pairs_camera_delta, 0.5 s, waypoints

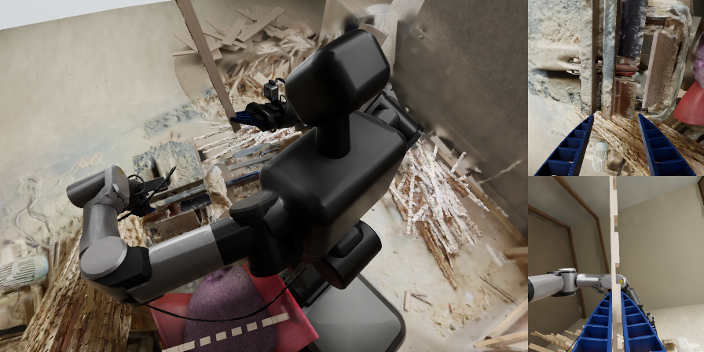R -90 -165 750, -76 17 -62, -59 -58 56, 9. L -406 92 914, 2 25 97, 48 85 -23, 56. Camera 1017, 0 -52 -85

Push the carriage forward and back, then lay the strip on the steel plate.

R: position x=+0 y=+0 z=+0 grip=-9 | L: position x=-32 y=+49 z=-2 rotation rx=-6.6 ry=-4.1 rz=+7.0 grip=-1
